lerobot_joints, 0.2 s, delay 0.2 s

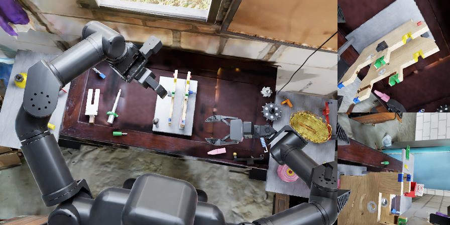R joints 114 -120 -66 -84 -53 -41 47, 340 -128 147, -10 95 -30, 99 12 3, 64. L joints 67 149 60 -76 138 70 -2, 434 83 254, -19 -45 -87, -44 -75 48, 94. Camera 148 -8 1376, 19 3 -98, 16 -99 0
{"right_j1.pos": 114.0, "right_j2.pos": -119.9, "right_j3.pos": -65.8, "right_j4.pos": -84.3, "right_j5.pos": -52.7, "right_j6.pos": -40.8, "right_j7.pos": 47.2, "right_grip.pos": 68, "left_j1.pos": 66.7, "left_j2.pos": 149.3, "left_j3.pos": 59.6, "left_j4.pos": -76.1, "left_j5.pos": 138.5, "left_j6.pos": 69.7, "left_j7.pos": -1.6, "left_grip.pos": 100}

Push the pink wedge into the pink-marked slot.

{"right_j1.pos": 100.0, "right_j2.pos": -107.4, "right_j3.pos": -61.4, "right_j4.pos": -101.2, "right_j5.pos": -29.1, "right_j6.pos": -16.9, "right_j7.pos": 46.1, "right_grip.pos": 68, "left_j1.pos": 66.7, "left_j2.pos": 149.3, "left_j3.pos": 59.6, "left_j4.pos": -76.1, "left_j5.pos": 138.5, "left_j6.pos": 69.7, "left_j7.pos": -1.6, "left_grip.pos": 100}
